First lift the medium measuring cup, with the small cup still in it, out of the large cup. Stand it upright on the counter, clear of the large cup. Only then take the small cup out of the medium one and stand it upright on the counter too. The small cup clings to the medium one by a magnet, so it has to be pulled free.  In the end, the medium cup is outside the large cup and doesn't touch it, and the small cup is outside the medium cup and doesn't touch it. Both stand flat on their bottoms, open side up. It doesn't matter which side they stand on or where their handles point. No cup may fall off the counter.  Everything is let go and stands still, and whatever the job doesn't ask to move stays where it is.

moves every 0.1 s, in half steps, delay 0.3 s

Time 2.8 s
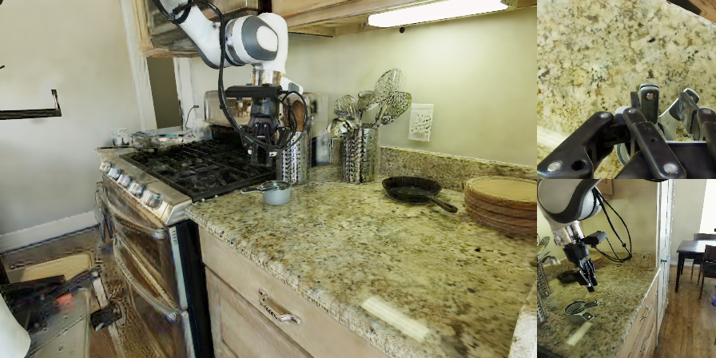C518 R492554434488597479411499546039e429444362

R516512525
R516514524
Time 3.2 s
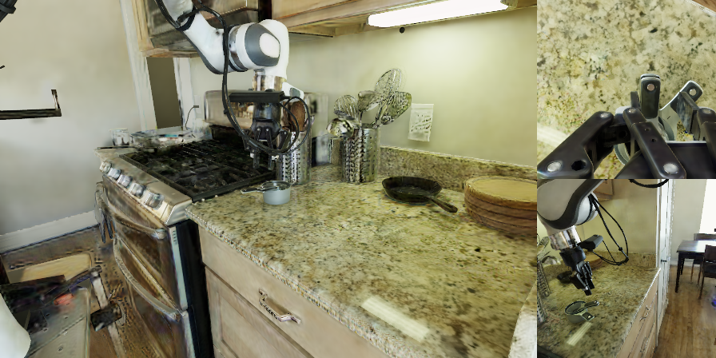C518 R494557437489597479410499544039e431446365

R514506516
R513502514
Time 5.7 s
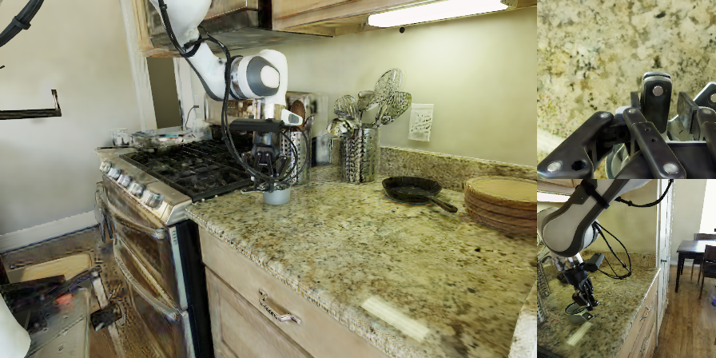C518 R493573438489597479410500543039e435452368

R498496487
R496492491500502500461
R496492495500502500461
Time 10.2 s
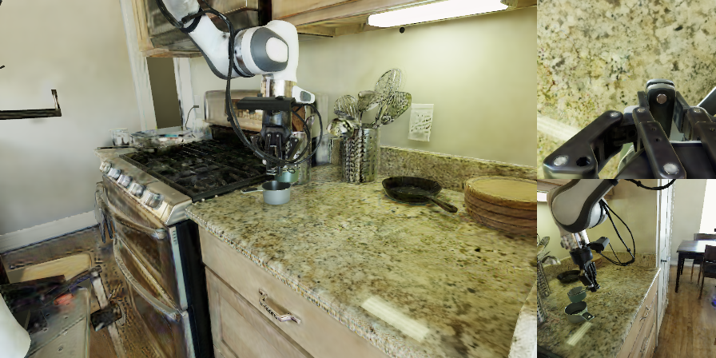C518 R502560430491599485410499544026e432445360

R532538436513500490490
R525548444509500491490
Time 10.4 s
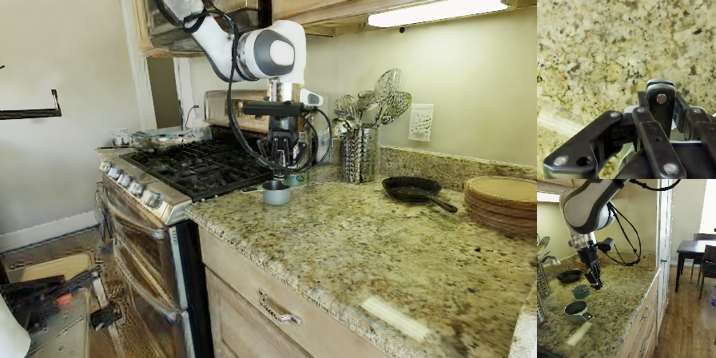C518 R506562426493599489411498545026e433444358

R514546460506498493490
R507550477505498496490
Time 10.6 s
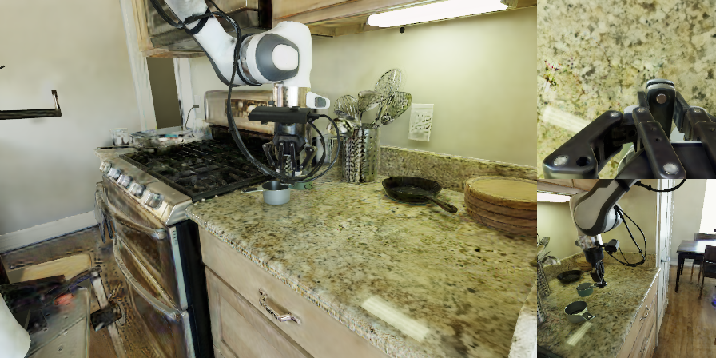C518 R510564421495600493411499545026e433443356

R504548489
R504548494
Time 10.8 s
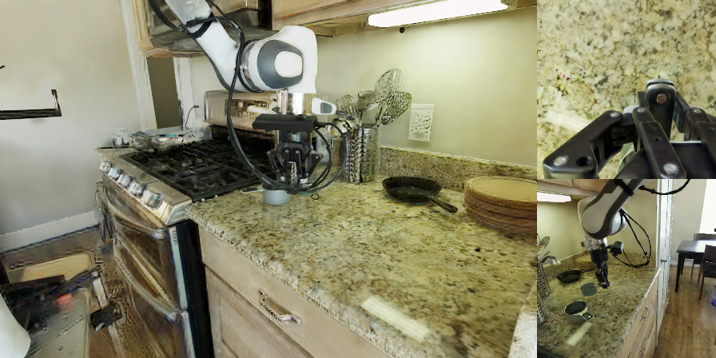C518 R512567417496600494411499545026e434443354

R505536496
R505530496502500495490
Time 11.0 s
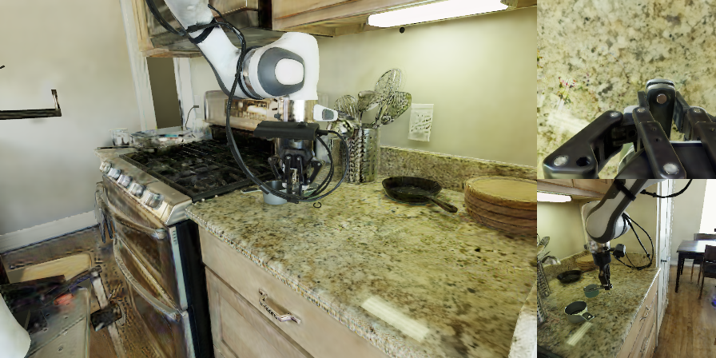C518 R512571415496600495411499545026e435443354

R505526496502500495490
R505524496502500495490
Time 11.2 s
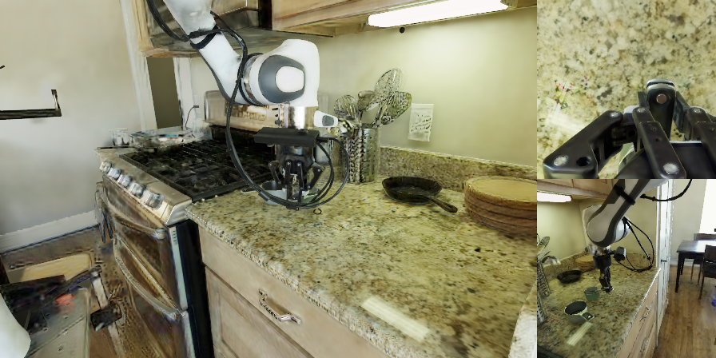C518 R512574415495600495411498545026e436445355

R505520496502500495490
R505514496502500495490
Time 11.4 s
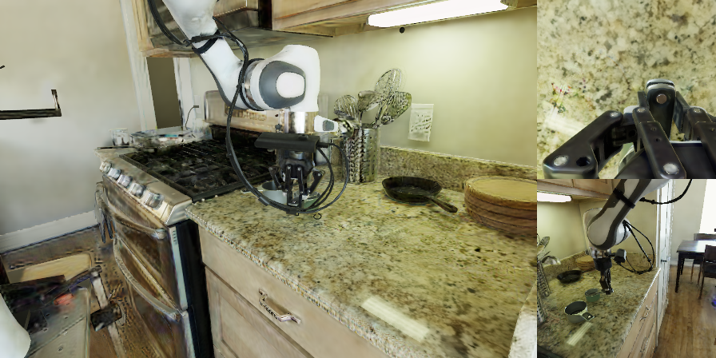C518 R512576415495600495411498545026e437445355

R505508497501500493490
R505504497503500492490
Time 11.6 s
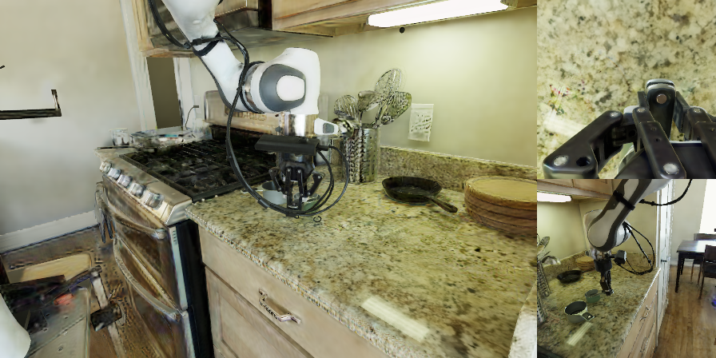C518 R512577415495600495411498545026e438446356

R505504497501500493490
R500504496
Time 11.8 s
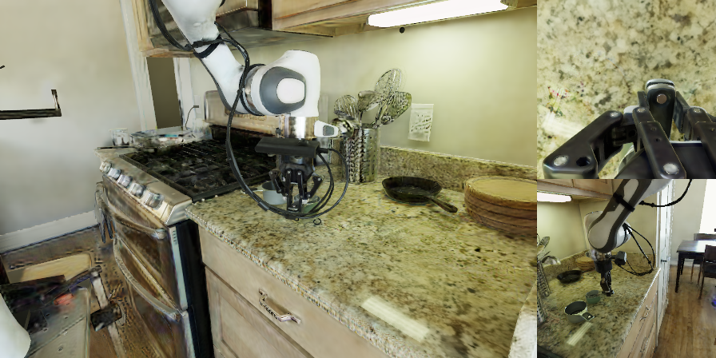C518 R512578415495600495411498545026e438446356

R497502495
R496498497
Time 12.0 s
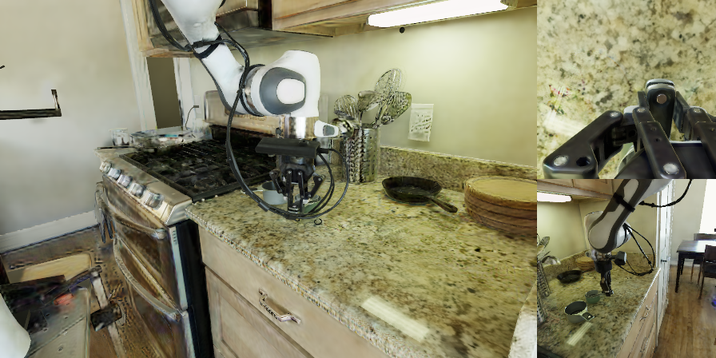C518 R513578415496600496411498545026e438446356

R495498498
R496496495500500500514
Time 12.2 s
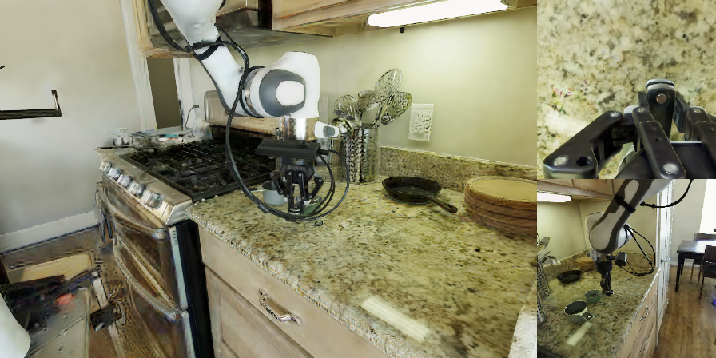C518 R513579415497600496411499545026e438446356

R496496495500500500510
R497496495500500500510
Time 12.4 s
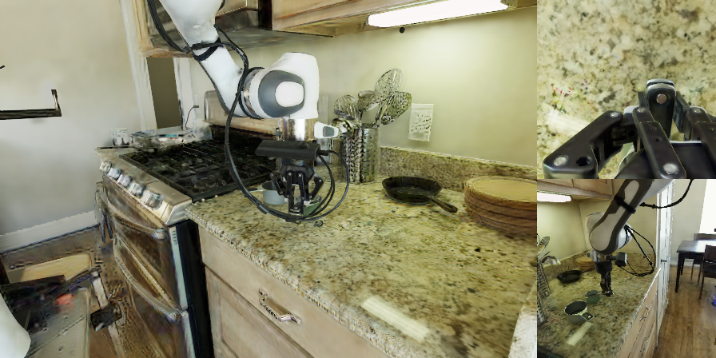C518 R513579415498600496411500545026e438446356

R498496496
hold
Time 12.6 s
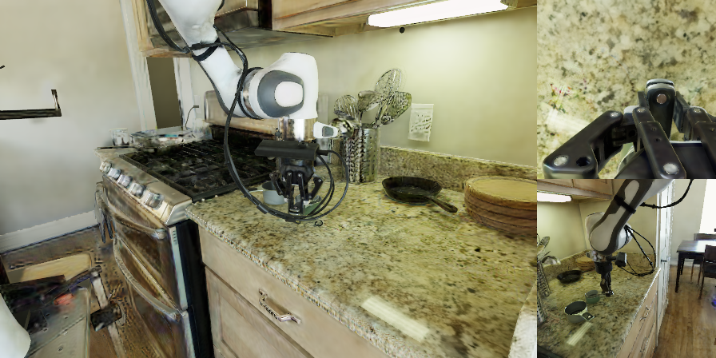C518 R513579415498600496410500545029e438446356

hold
hold
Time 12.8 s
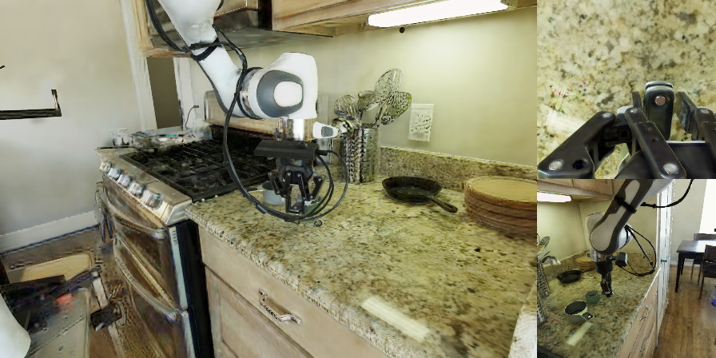C518 R513579415498600496410500545036e437446356

hold
hold
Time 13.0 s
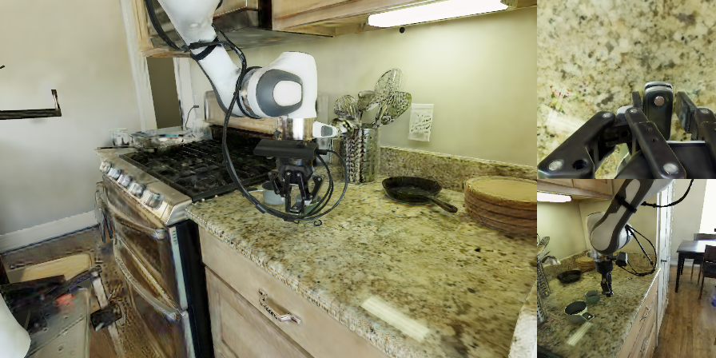C518 R512579414498600496410500545036e437446356

hold
hold
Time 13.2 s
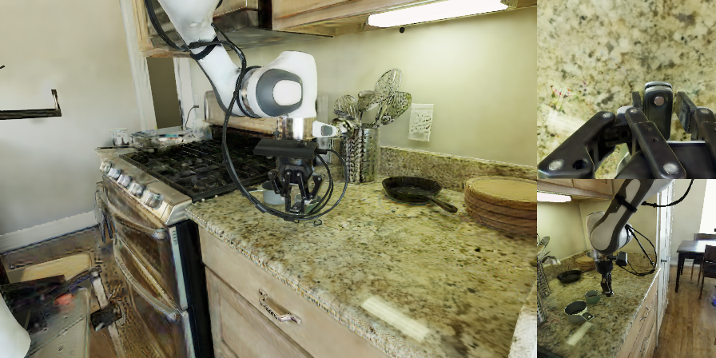C518 R513579414498600496410500545036e437446356

R502492499
R502482499
R501482502
R498486501
R496492500
R495496498
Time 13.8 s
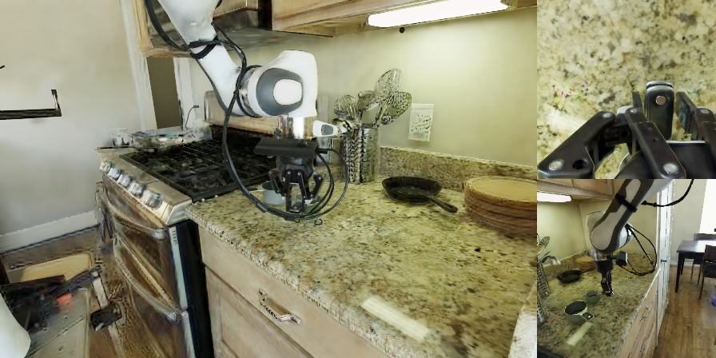C518 R513578414498600496411500545036e437445356

R493498499
R493498499
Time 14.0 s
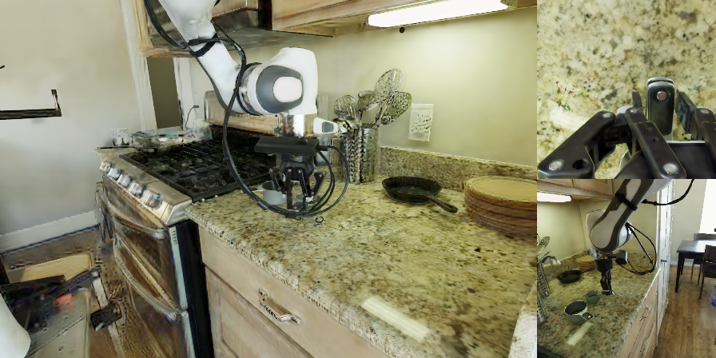C518 R513577415499600497411501545036e436445356

R495498498
R495498498
R496498500
R496498502
hold
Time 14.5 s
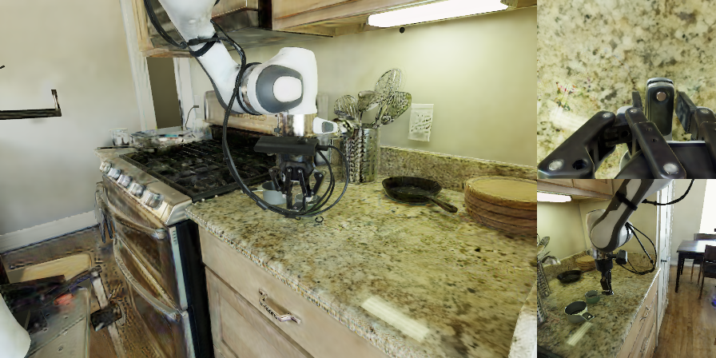C518 R513577414499600496411501545036e436445355

hold
hold
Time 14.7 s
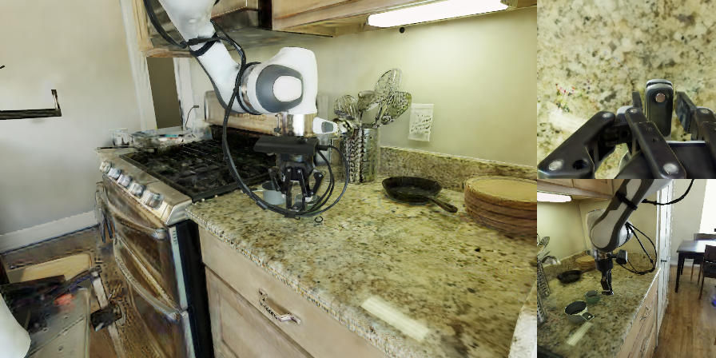C518 R513577414498600496411500545036e436445355

hold
hold
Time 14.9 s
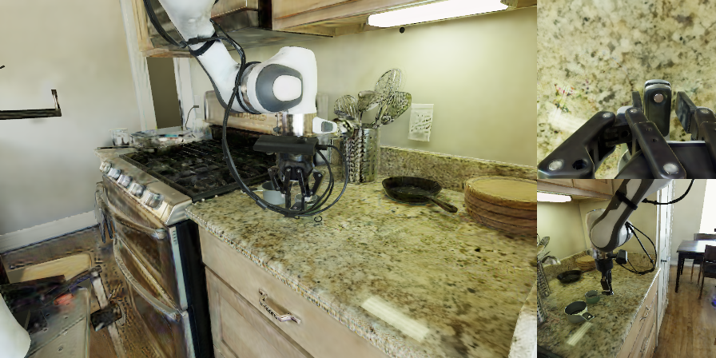C518 R513576414498600496410500545036e436445355

R503500501500500500464
R503500501500500500464
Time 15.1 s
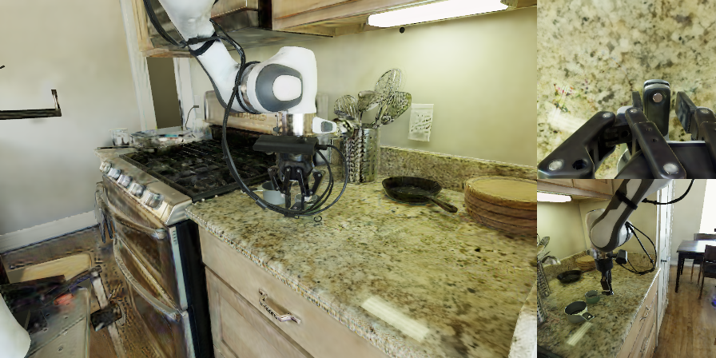C518 R512576414498600496410500545036e436445355

R501500502500500500466
R501500502500500500475
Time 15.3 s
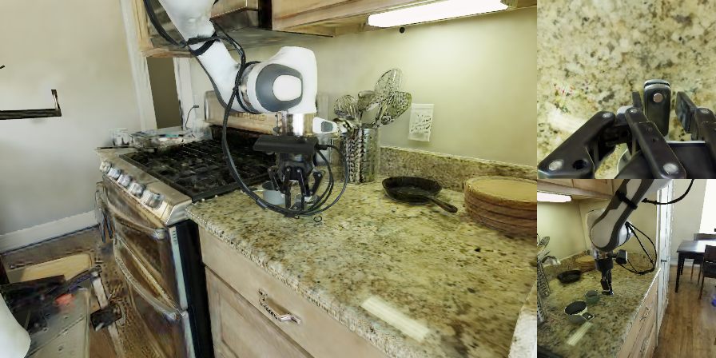C518 R513576414498600496411500545035e436445355

R501500502500500500475
R501500502500500500475
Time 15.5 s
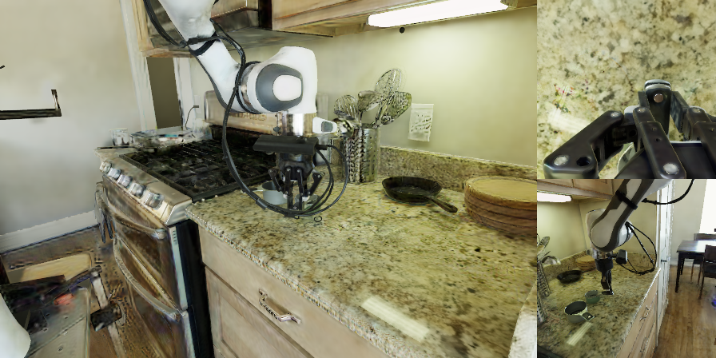C518 R513576414498600496411500545025e436445355

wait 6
R501492502
R501484502
R500470500
R500460500
R499446498
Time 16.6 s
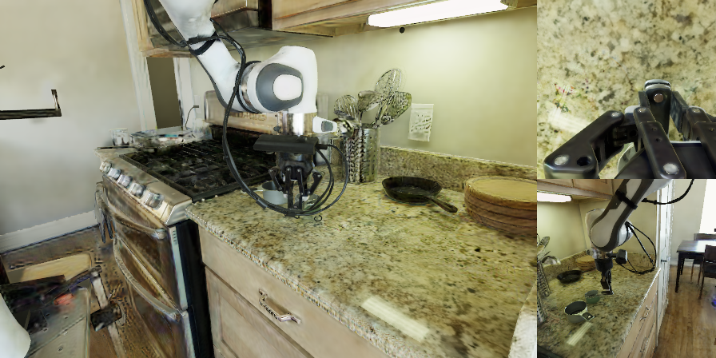C518 R513576414498600496410500545025e436445355

R497438499
R496452497
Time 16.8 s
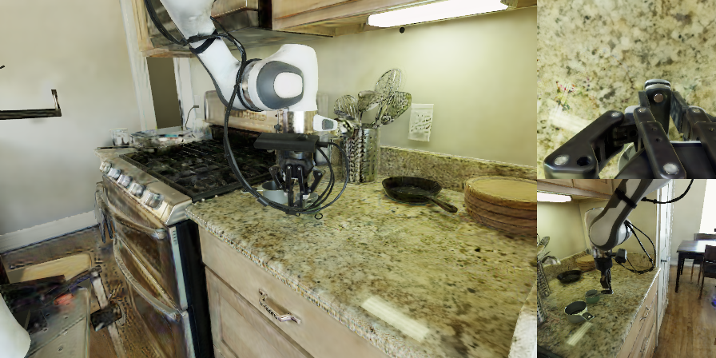C518 R513575415498600496410500545025e436444355

R495470498
R495488498
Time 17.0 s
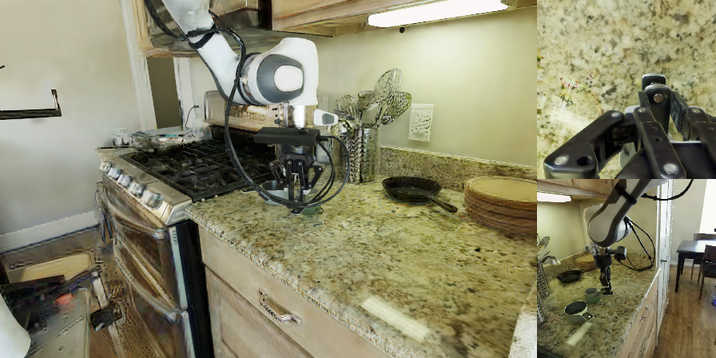C518 R513571415498600495410500545025e435443354

R495498498
R495502498
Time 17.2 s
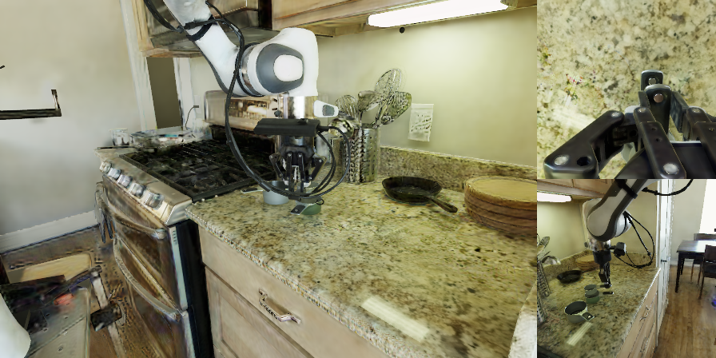C518 R514567415498600495410501545025e433442354

R495502498
R495502498
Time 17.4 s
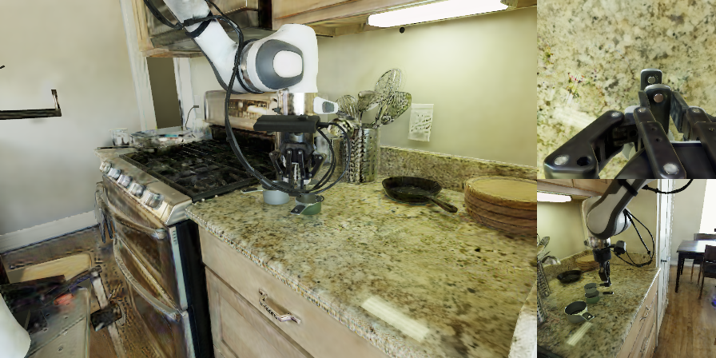C518 R513566415499600495410501545025e433441353

R496500497
hold
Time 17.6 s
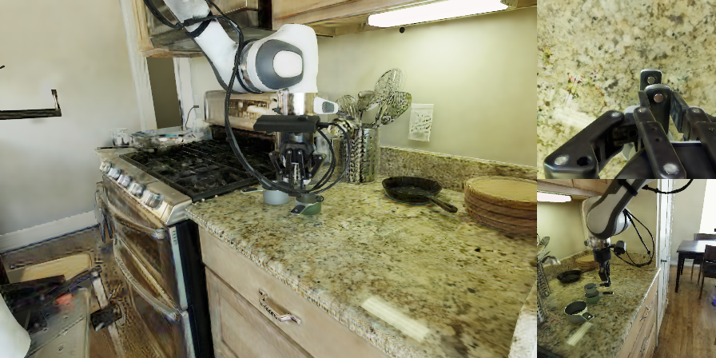C518 R513566415498600495411501545025e433441353

hold
hold
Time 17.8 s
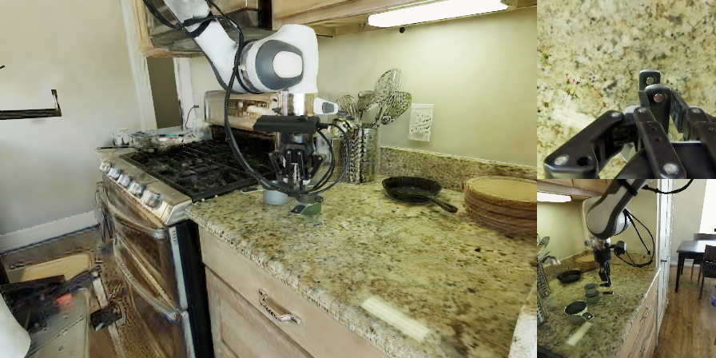C518 R513566415498600495411500545025e433441353

hold
hold
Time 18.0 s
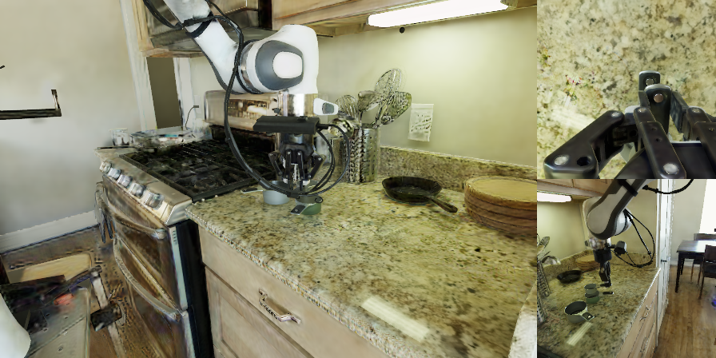C518 R513567414498600496411500545025e433441353

hold
hold
hold
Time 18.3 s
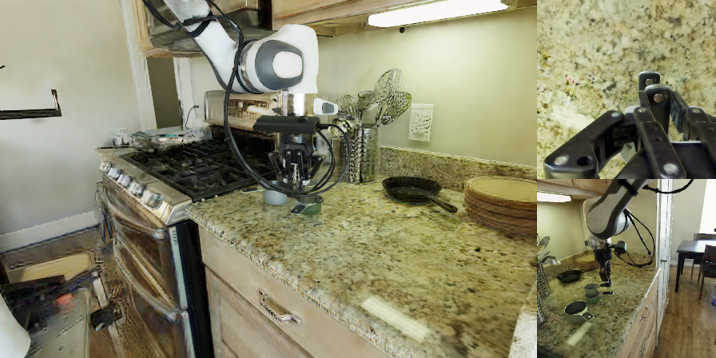C518 R513566414498600496411500545025e433441353

hold
hold
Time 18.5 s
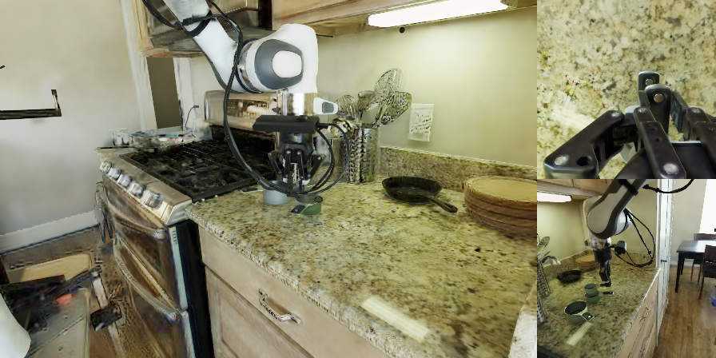C518 R513566414498600496410500545025e432441353

R519502480
R536504459
R554504437
R564506425504500498490
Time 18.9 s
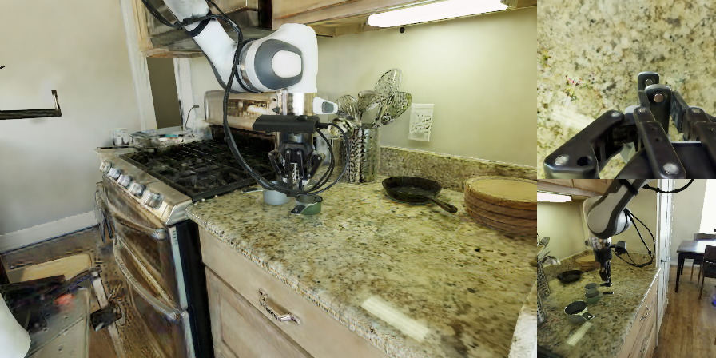C518 R513566414498600496410500545025e432441353

R562506431
R561520438
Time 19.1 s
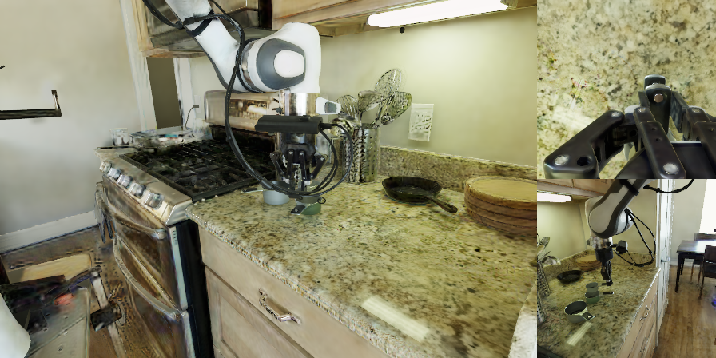C518 R515566411498600496410500544025e433441352

R555532448
R548540457
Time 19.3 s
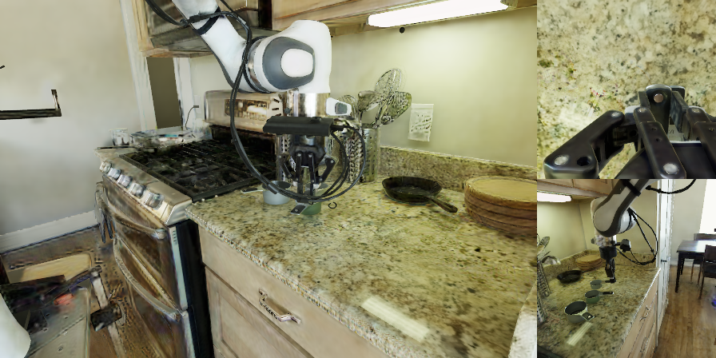C518 R519566405497600496411499545025e434441350

R538552473
R531556485
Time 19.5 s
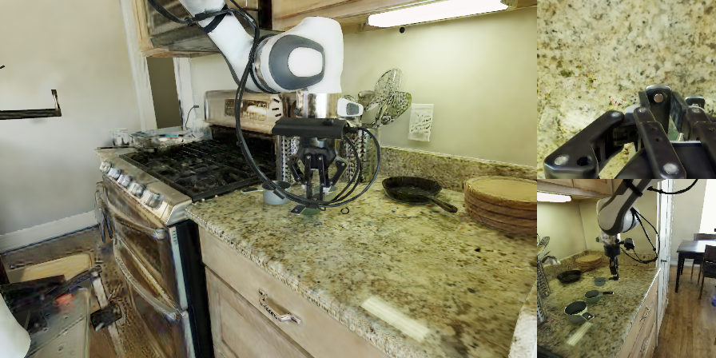C518 R523566400498600497411499545025e435441348

R525554497
R522548501
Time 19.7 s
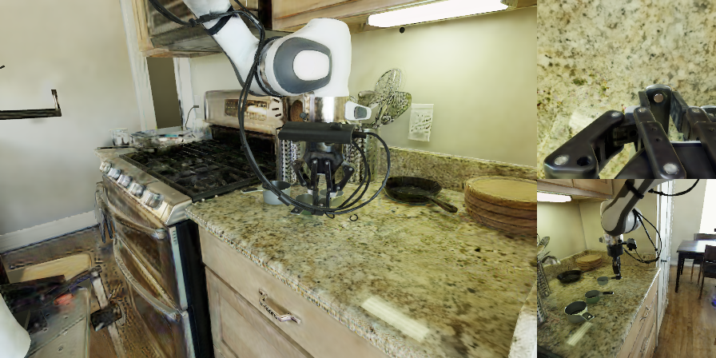C518 R525568396498600497411499545025e437442348

R521540503
R521534503
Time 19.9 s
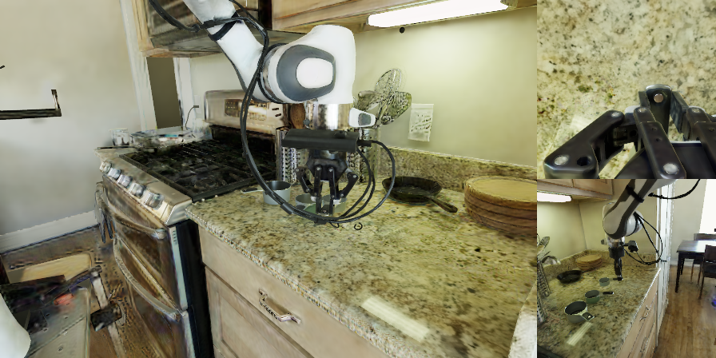C518 R526571394498600497411499545025e438443348

R521532503
R521532503
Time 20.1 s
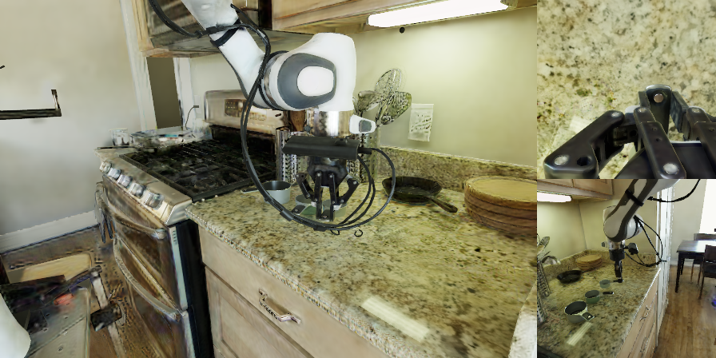C518 R527574394498600498410499545025e440444348

R521534501
R521530501
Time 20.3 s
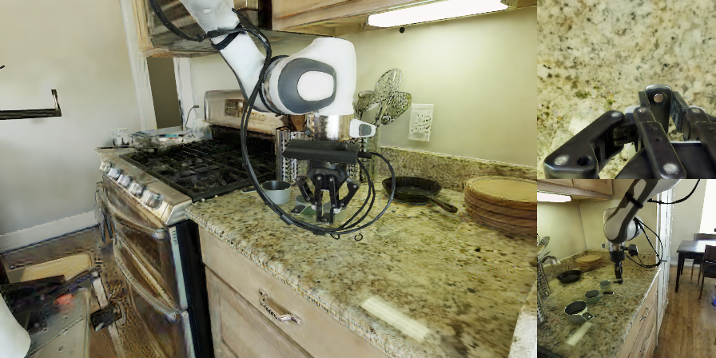C518 R527575394498600498411499545025e440445348

R521524501
R521518503
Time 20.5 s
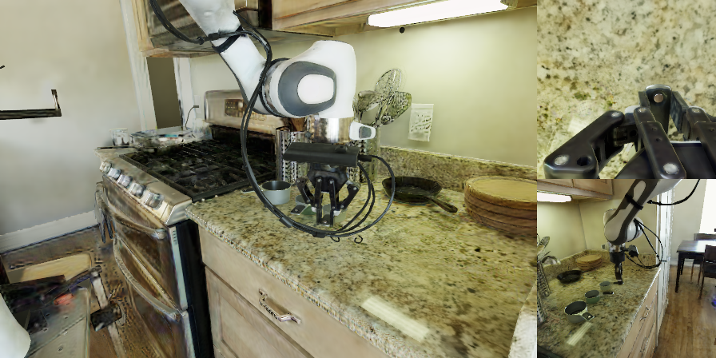C518 R527577394498600498411499545025e441445348

R521514503
R519512502
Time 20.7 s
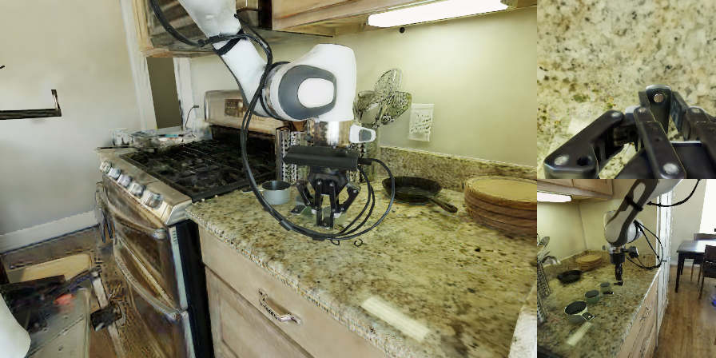C518 R527578394498600498411499545025e441446349

R513510505
R506506504
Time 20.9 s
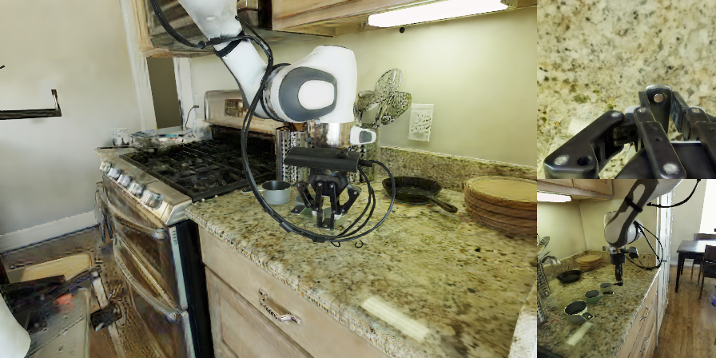C518 R527579394498600498411499545025e442446349

R503502505
hold
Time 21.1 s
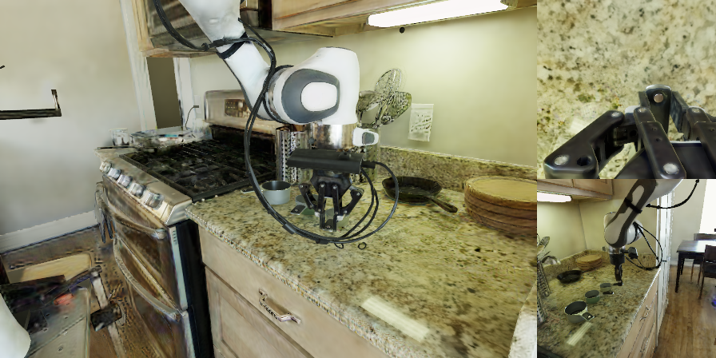C518 R529580394498600498411499545025e443447349

hold
R496498497
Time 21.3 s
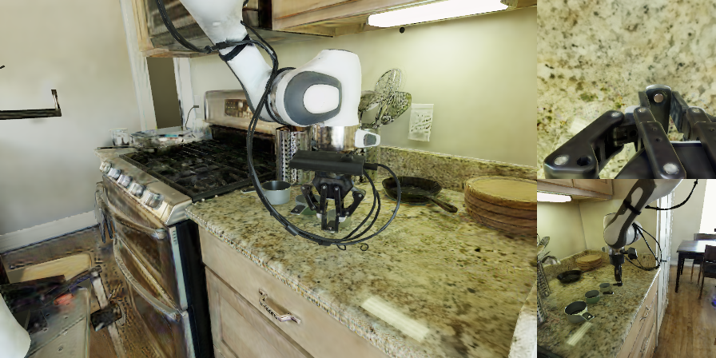C518 R530580394498600498411499545025e443448350

R496498495
R497498495
